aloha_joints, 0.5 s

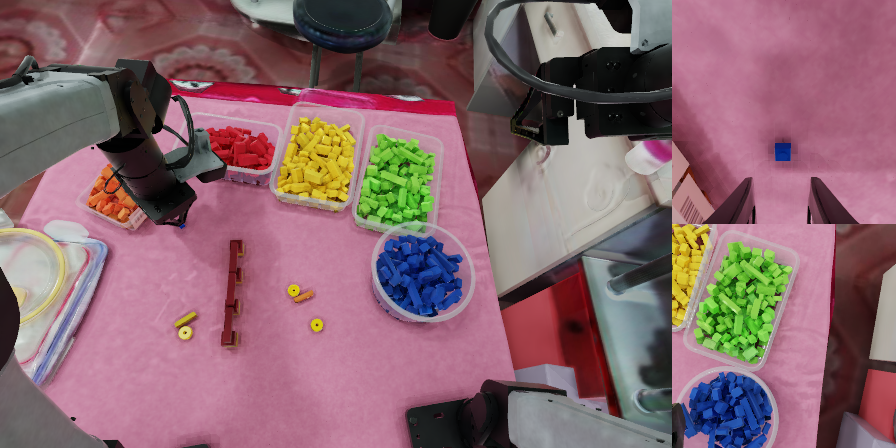R joints -12 77 99 -83 -5 -10, 280 -277 313, 48 -1 -88, -1 -100 0, 98. L joints -8 113 81 -58 -1 45, 362 185 44, 1 1 -100, -79 -61 -1, 27. Camera 66 12 560, 43 -15 -89, -14 -99 9
[-0.135, 1.977, 1.418, -1.008, -0.015, 0.785, 0.27, -0.217, 1.352, 1.724, -1.449, -0.093, -0.178, 1.00]

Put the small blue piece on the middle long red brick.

[-0.133, 2.002, 1.376, -0.945, -0.006, 0.788, 0.27, -0.217, 1.352, 1.724, -1.449, -0.093, -0.178, 1.00]
